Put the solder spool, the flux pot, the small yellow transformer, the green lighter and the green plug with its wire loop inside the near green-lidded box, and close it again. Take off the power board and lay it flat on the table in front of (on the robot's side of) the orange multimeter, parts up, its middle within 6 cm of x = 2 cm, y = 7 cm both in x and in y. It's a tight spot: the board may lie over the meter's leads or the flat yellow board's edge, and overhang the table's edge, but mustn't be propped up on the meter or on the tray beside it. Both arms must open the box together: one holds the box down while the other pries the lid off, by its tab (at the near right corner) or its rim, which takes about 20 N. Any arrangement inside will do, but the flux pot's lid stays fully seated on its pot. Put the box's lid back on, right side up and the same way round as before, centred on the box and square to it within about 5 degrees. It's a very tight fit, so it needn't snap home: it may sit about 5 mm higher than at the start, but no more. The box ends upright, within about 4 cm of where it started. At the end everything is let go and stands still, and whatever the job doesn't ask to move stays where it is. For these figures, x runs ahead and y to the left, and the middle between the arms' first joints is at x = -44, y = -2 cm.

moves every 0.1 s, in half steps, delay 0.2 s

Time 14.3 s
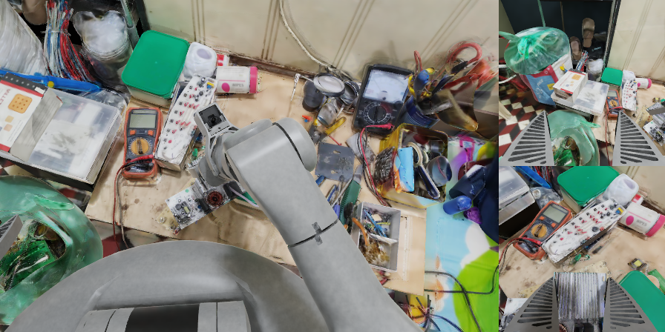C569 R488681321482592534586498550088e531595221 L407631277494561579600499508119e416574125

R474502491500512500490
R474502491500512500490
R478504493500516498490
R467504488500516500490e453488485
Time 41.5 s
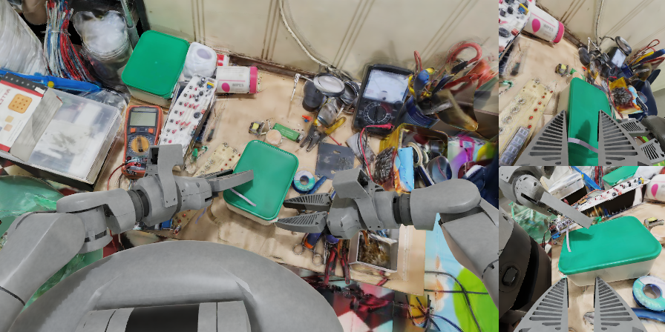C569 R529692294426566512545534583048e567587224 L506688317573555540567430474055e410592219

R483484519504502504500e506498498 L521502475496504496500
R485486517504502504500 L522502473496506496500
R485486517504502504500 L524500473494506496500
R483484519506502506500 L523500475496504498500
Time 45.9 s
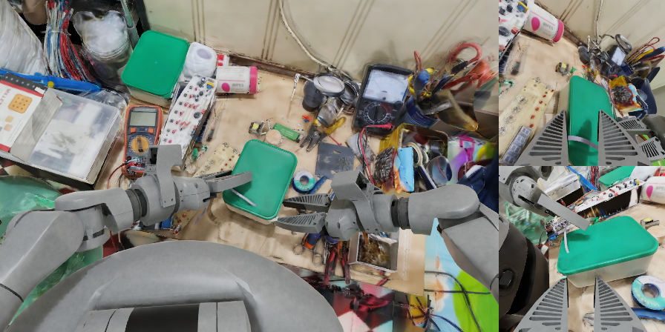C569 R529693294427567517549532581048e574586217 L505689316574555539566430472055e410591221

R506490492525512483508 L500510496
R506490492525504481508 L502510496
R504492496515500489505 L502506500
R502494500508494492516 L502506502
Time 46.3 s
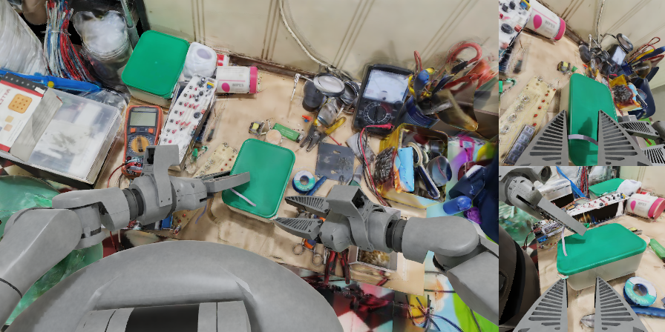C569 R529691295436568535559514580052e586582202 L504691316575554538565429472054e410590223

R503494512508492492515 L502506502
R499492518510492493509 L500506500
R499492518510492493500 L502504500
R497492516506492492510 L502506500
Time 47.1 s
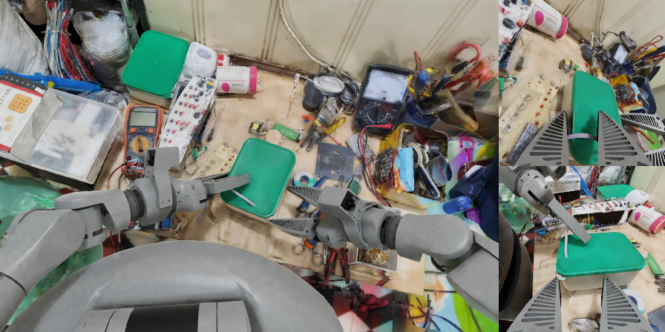C569 R528689297440572535551500586076e589579202 L504693316575554538565429473054e412589225

R497498510498494494500
R494500506496492492500
R490496507496490492500 L504502498
R488494505496494496500 L504502498
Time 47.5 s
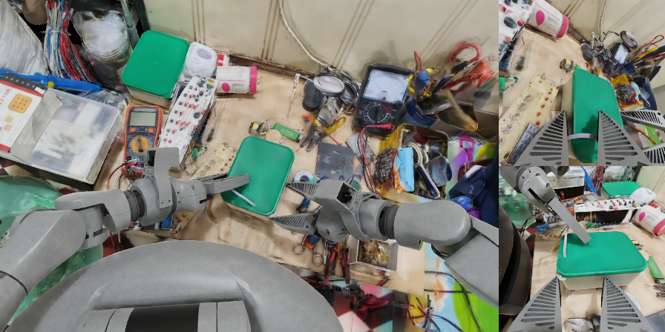C569 R528689299441574532547498588076e589579204 L504694316575554538565429473054e412589226

R488492505496498494500 L506500498
R486494501495498490500 L506498498
R486494501495498490500 L508496496
R486494503496500492500 L510496497
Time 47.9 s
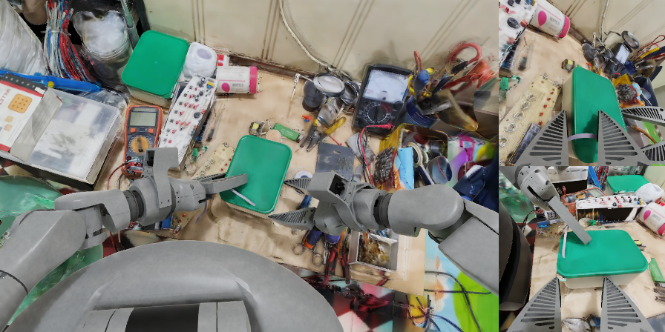C569 R528689300445578528543498590077e589578208 L503694317575555538565429473054e412588226

R486494501 L510496497
R488496499 L510496495
R490496499 L510496495
R490496497 L510496495
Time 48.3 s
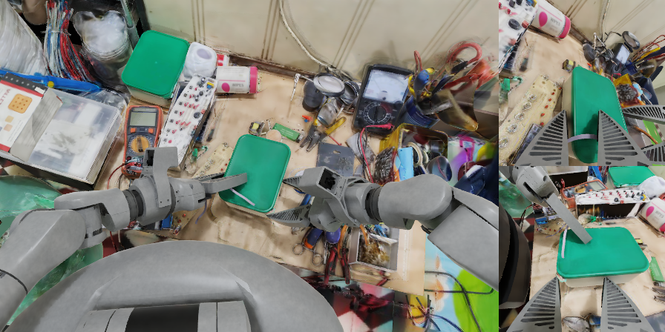C569 R527688300450583526543498590077e589577210 L503694317574555538566430473054e412588227

R490498497 L510496495
R490498497 L510496495
R490498497 L510496495
R490498497 L512496495
R498504498 L506496496
R506512496502500504500 L500496500500500500500
R510516495 L500494500
R513522491502500506500 L500494498
R513526491 L500496498
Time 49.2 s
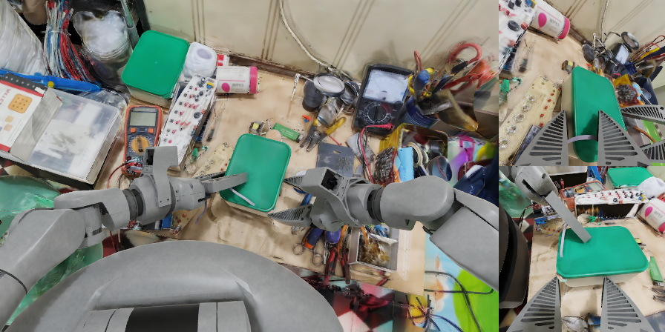C569 R528689301449582526543497590077e589577210 L503694317575555538566430472054e412588227

R515530489500500504500 L500496498
R507518490
R504514494494494506492 L498496502494500498500
R504514496488486507492 L498492508488500493500
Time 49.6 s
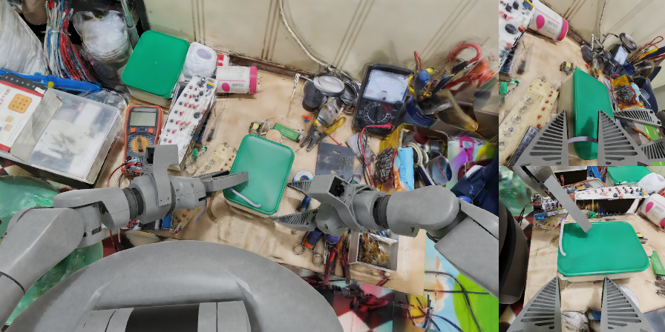C569 R531694300447580527543498590077e586580210 L503692317575555538566430472054e411589226

R505510512488484507488 L499484514488500493500
R501506520488486507492 L501482518488500493500
R491500520494494506500 L508488508492500496500
R481494523 L514492503
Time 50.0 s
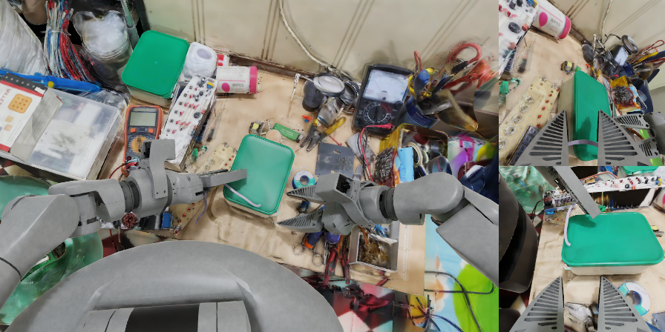C569 R533698297441580514534508594063e579583217 L503691318577555534563426477054e412586230

R485496509 L514496495
R492498506 L513498491
R490496505 L513498489
R488494507 L515498487
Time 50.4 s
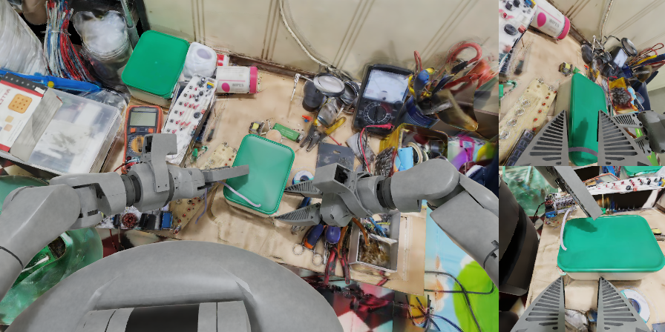C569 R531697300440579512532510594061e573585223 L504690319577555534563425478054e412585232

R488494501500504504500 L515498483500502498500
R488496493502508506500 L515498479502504498500
R488496491502508508500 L515500479
R489496487502506508500 L515502479502504500500
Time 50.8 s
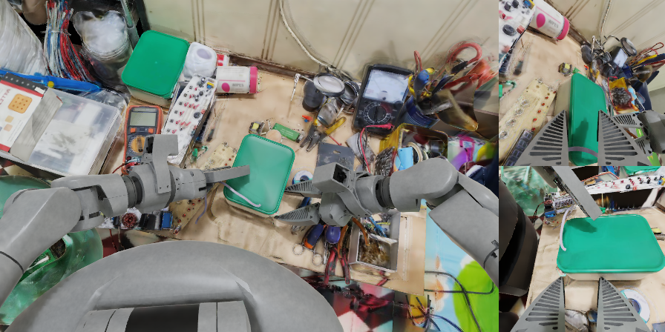C569 R531697300440579513533510594061e574584222 L504690319576555534563426477054e412586230

R487494489504506508500 L515502481
R487494489504506508500 L513502481502506500500
R486494491504506508500 L513502481
R486492493504506508500 L513500483502504500500
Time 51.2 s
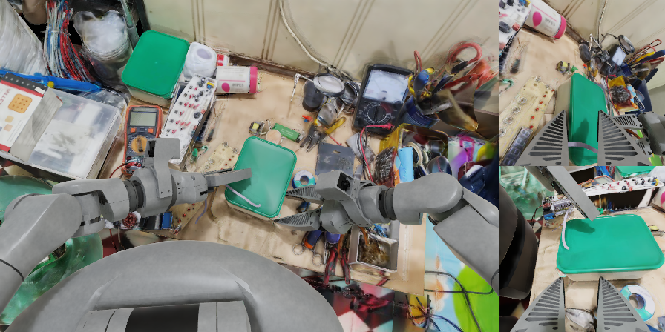C569 R531698297438577516538511592061e577585217 L505690317576555534563427475054e411587228

R486492493502504508500 L513500483504504500500
R486492493502504508500 L513502483
R486492495504506508500 L513500483502504500500
R486492497504506506500 L513500485
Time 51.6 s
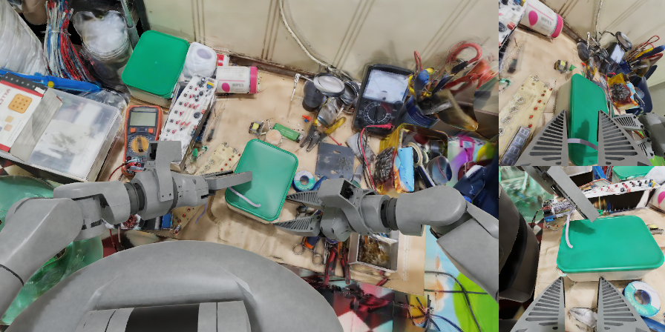C569 R530698295437575519540511591061e578585214 L506690316576555535564428472054e411588226

R484490501502502506500 L513502483
R484488505 L515502481
R481488509 L517502481
R479486511 L517502479
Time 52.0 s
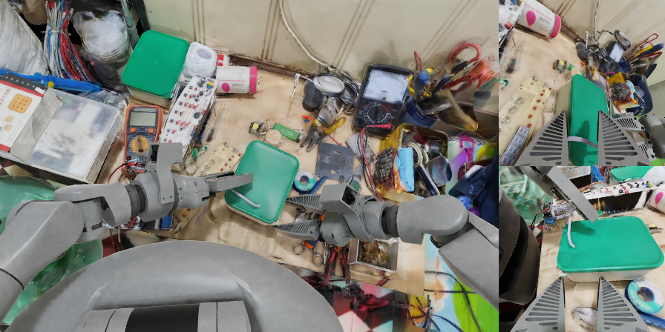C569 R530698294436574521542511590061e579585212 L506690316576555535564429471054e411589225

R477484511 L519502477
R477484511 L519502477
R477484511 L519502477
R477486511 L519502477
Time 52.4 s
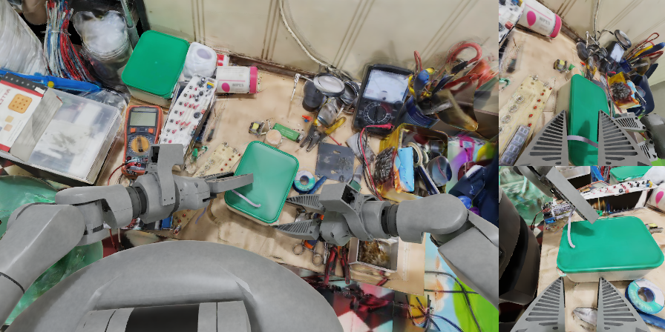C569 R530698294436574521543512590061e579585212 L506690315576555536565430471055e410589224

R477486511 L519500477498504496500
R477486511 L519500477498504498500
R477484511 L519500477496504498500
R479484511 L519500477496504496500
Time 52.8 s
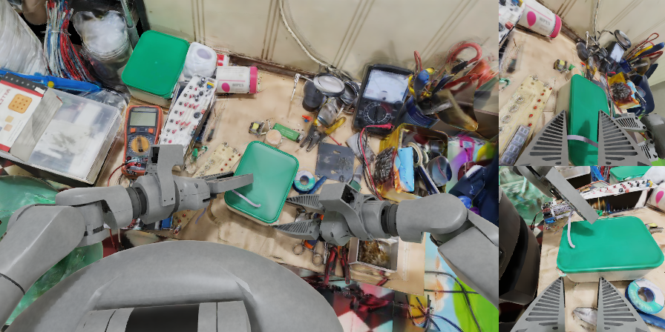C569 R530698294436574521543512590061e579585212 L506690315576555536565430471055e410589224

R479486511 L519500477496504496500
R477486511504500504500 L519500479496504496500
R477484511 L521500479496504498500
R479484511504500504500 L521500479496504498500
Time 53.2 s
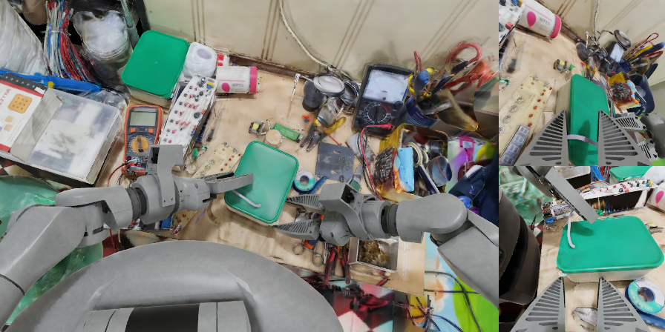C569 R530698294436574521543512590061e579585212 L506690315576555536565430471055e410590224

R479486511504500506500 L521500477496504498500
R479486509504500506500 L521500477496504496500
R479484511504500506500 L521500477496504496500
R479484511 L521500477496504496500
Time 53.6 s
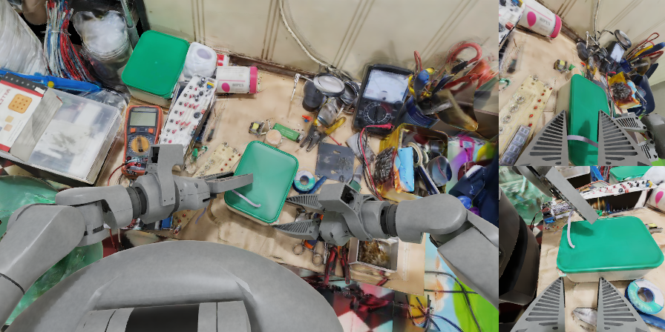C569 R530698294436574521543511590061e579585212 L506690315575555536565430471055e410589224

R479484511 L521500477496504498500
R479484511 L521500477496504498500
R479484511 L521500477496504496500
R479484511 L519500477496504496500
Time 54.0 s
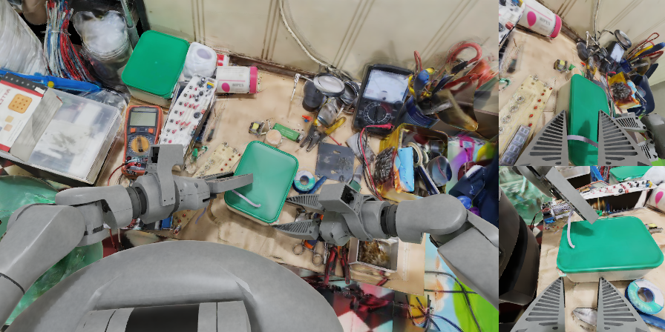C569 R530698294436574521543511590061e579585212 L506690315575555536565430471055e410589224

R477484511 L519500477496504496500
R477484509 L521500477496504496500
R479484509 L521500477
R479484511 L521500477
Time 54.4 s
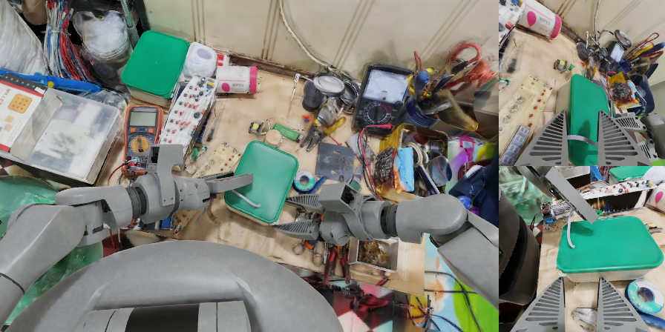C569 R530698294436574521543511590061e579585212 L506690315576555536565430471055e410589224

R479484511 L521500477
R475482515500498506500 L524502473
R473478519498498506500 L526504469
R473478519500498506500 L524504471
R471478520500498508500 L526504467496504498500
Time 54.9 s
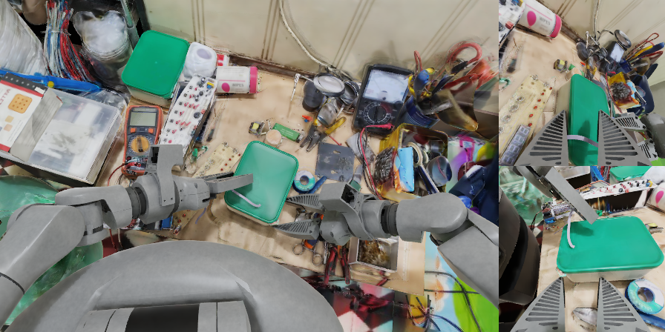C569 R530698294436574520543512590061e579585212 L506690315576555536565430471055e410589224

R469474522497498510500 L528506466496504498500
R467474522497498510500 L526506465496506496500
R467474522497500512500 L526506463496506496500
R465474522497500512500 L526506463494506498500
